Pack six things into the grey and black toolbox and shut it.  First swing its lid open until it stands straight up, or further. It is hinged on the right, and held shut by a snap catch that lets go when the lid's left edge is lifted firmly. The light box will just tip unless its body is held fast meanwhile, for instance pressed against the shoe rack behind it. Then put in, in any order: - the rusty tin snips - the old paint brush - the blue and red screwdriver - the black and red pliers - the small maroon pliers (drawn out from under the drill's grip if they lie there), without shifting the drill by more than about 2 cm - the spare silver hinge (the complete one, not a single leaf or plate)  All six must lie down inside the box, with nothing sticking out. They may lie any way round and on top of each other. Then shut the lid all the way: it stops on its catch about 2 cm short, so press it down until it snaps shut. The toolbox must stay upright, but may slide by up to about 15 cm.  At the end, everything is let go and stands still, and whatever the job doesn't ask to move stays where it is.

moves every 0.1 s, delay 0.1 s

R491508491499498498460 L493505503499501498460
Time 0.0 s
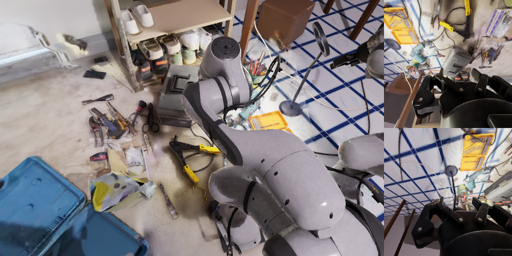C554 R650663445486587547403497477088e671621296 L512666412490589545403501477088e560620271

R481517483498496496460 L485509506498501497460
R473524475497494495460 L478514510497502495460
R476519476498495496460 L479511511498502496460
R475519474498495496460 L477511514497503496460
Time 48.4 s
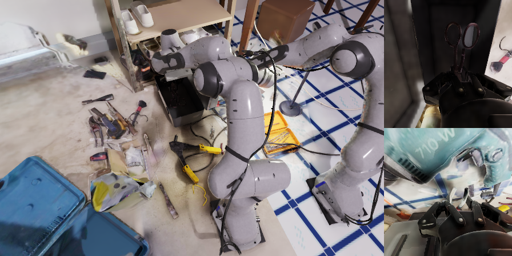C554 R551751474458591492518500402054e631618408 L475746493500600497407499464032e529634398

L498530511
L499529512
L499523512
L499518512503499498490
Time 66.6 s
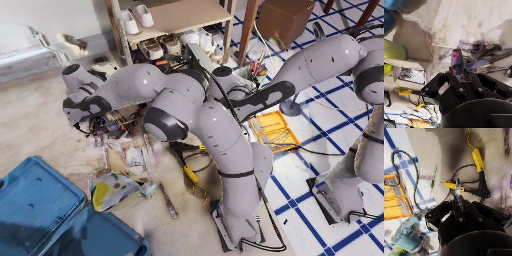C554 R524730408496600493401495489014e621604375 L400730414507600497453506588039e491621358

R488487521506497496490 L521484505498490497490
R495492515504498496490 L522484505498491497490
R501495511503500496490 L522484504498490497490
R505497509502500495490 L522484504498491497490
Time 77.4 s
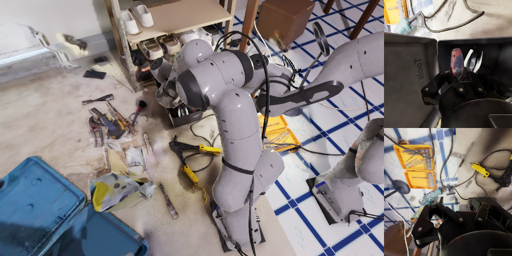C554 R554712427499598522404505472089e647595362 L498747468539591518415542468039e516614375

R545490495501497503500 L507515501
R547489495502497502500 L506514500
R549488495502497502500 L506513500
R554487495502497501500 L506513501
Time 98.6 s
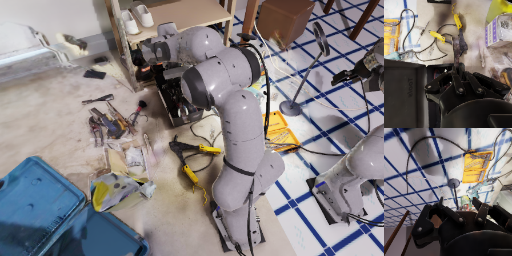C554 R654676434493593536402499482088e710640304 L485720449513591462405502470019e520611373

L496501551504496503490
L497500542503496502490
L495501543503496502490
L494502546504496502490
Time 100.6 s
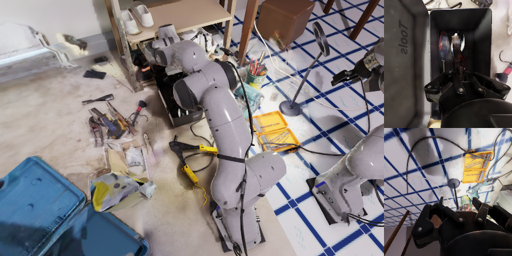C554 R655676434493593536402499483088e710640304 L482742487514596475407504464019e512642396

L492516505501499505490e505506505
L492511505501499505490e506503504
L493506506502500505516
L496503507502500504516
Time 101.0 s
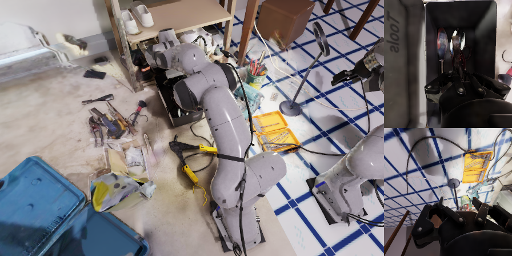C554 R655676434493593536402499483088e710640304 L481748486513596474407503464019e512645397

L496500507503499503516
L496499506502499503509
L497476502505502503500
L499452497507504504500
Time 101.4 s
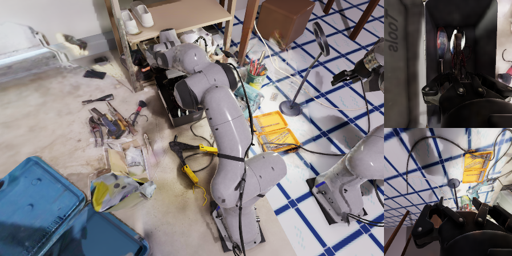C554 R655676434493593536402499483088e710640304 L481748487512596474407502464035e513644397

L503431489509507504500
L508417479509508504500
L517416466509509503516
L524421456510510503516
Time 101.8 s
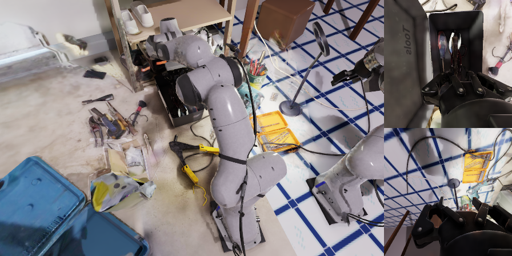C554 R655676434493593536402499483088e710640304 L481731488508598480405502469037e516633392

L530431447510510503512
L535438440510510503500
L527460449507507503500
L528462448507507503500
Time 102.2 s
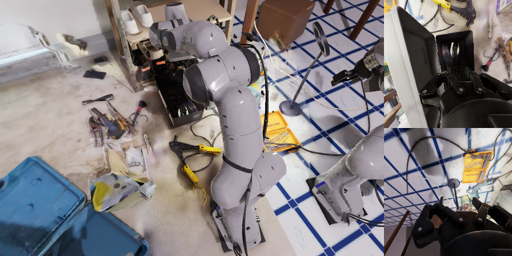C554 R655676434493593536402499483088e710640304 L487711480506599487403503477051e521615379

L529461448508508503500
L537456447510509503500
L543451446511509504500
L547460454510509504500
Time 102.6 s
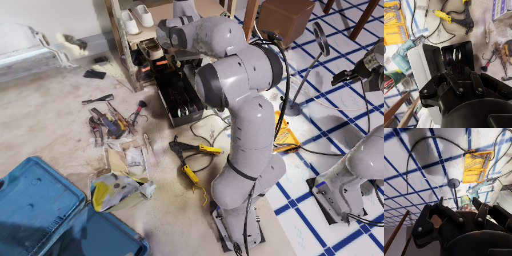C554 R655676434493593536402499483088e710640304 L498697468504600492401503485051e531602362

L548473463508509504500
L548485473507509503500
L535496482505507502500
L535502490504506502500
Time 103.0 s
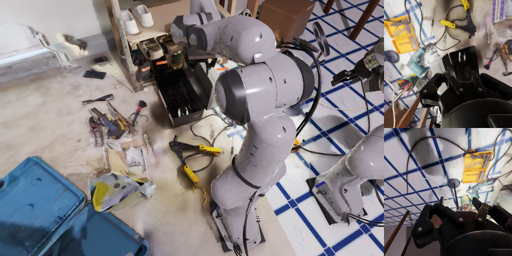C554 R655676434493593536402499483088e710640304 L513686459503600498400502494051e541596348

L536505496504506502500
L542506500504507501500
L535506500504505501500
L536505500504505502500
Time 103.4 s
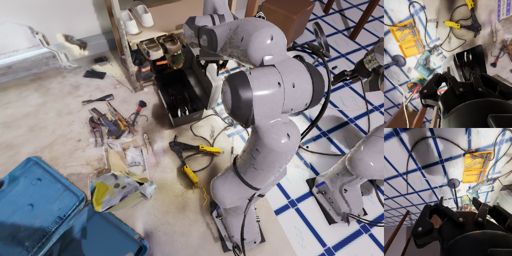C554 R655676434493593536402499483088e710640304 L524687459503600498400503501051e544595344

L537505501505504502500
L542506502505504502500
L535505500505503502500
L535508501504503502500
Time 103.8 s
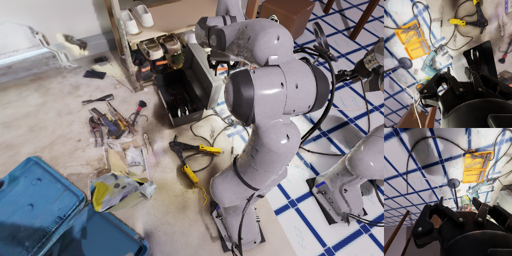C554 R655676434493593536402499483088e710640304 L536688460503600499400503508051e546595344

L536510502504503501500
L540513504504503501500
L533512504504502501500
L533517507504503501500
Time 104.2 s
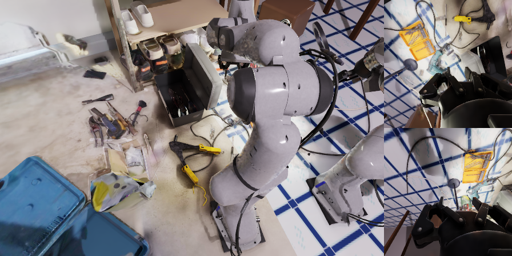C554 R655676434493593536402499483088e710640304 L548690461503600500401503513051e548595344

L533522510504503501500
L536527512504504501500
L529524511504503501500
L528527512504503502500
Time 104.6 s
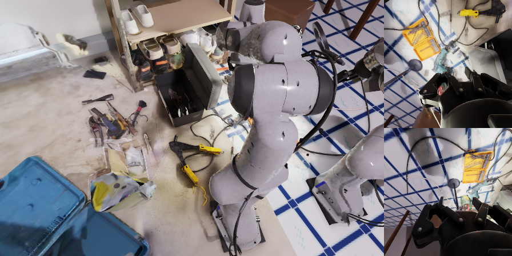C554 R655676434493593536402499483088e710640304 L559695463504600502402504519051e548596347

L527529513504504502500
L529532514504505503500
L523528512503504503500
L524529513503504503500
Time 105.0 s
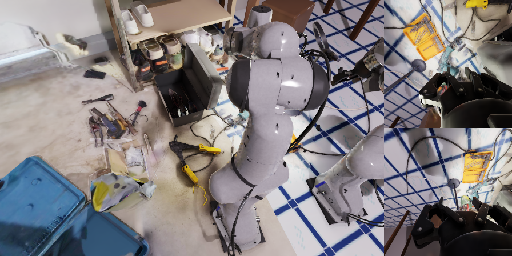C554 R655676434493593536402499483088e710640304 L568702466505600503403504524051e548597352

L525530516504504503500
L530531519505505502500
L525526517504504502500
L527527518504504502500
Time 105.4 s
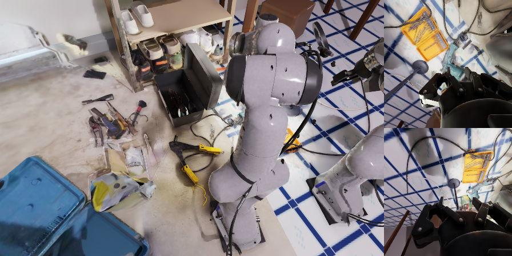C554 R655676434493593536402499483088e710640304 L576710468505600503404503529051e547599358

L528528519504504502500
L532531521504505501500
L528526518504504501500
L529527520504504501500
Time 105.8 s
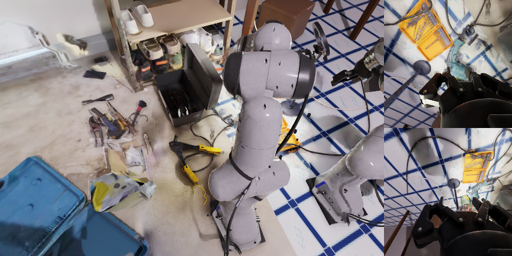C554 R655676434493593536402499483088e710640304 L583717470504600504406503533051e547602365

L531527522504505501500
L534529524505505501500
L529524521504504501500
L530525523504502501500
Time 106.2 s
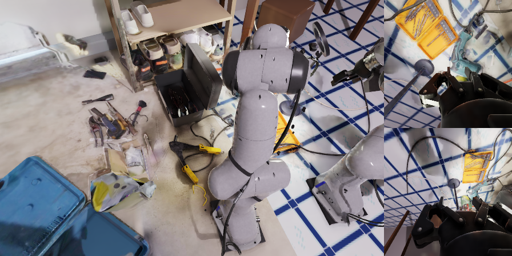C554 R655676434493593536402499483088e710640304 L593726474505600504408503539051e548607374

L530524527504501501500
L534526530504500501500
L529522527504499501500
L530523528503499501500
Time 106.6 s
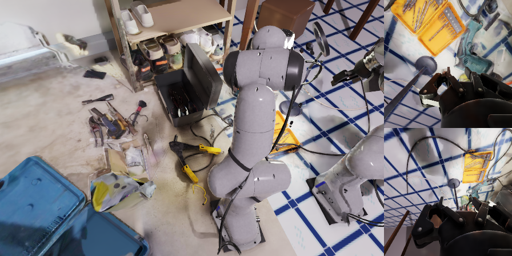C554 R655676434493593536402499483088e710640304 L601732479505600505409502541051e550613382

L531523530503499501500
L533524533503499501500e523533527
L527520528503499501500e521528522
L525524525503500502500
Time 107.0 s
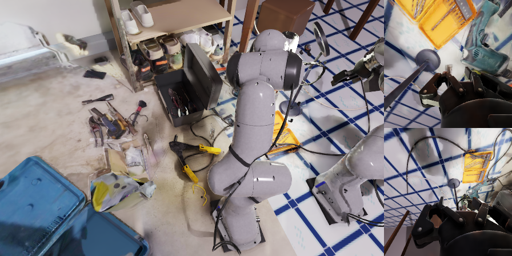C554 R655676434493593536402499483088e710640304 L610739486506600505409503541051e554621389

L522524522502499502500
L519523520502499502500
L514519518502499502500
L510517516503499502500
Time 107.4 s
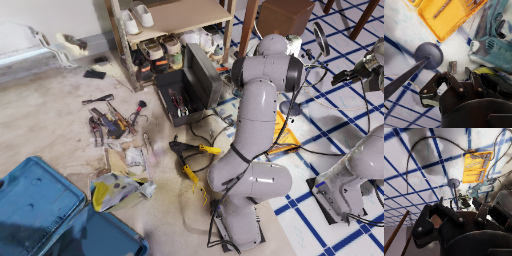C554 R655676434493593536402499483088e710640304 L617746490506600505409504541051e558628395

L507515514503499503500
L505513512503499503500
L505510511503500503500
L505509510503500502500
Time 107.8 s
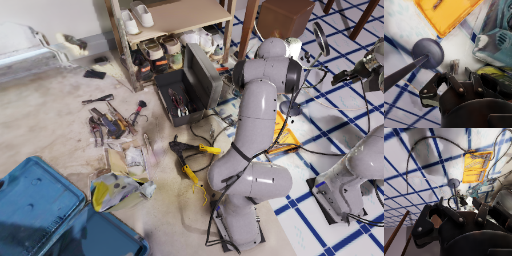C554 R655676434493593536402499483088e710640304 L619751492506600505409504541051e560633398

L504508509503500502500
L503508509503499502500
L503508508503500503500
L503505508503500503500
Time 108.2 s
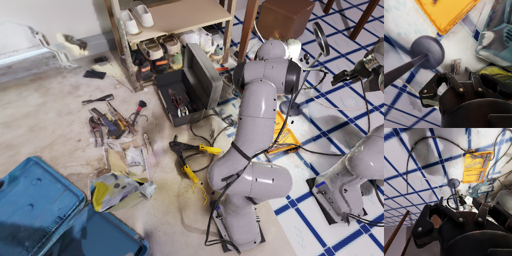C554 R655676434493593536402499483088e710640304 L620753493506600505409504541051e561636399

L502503507503500503500
L501501506503499502500
L500499505503499502500
L499499504503499503500
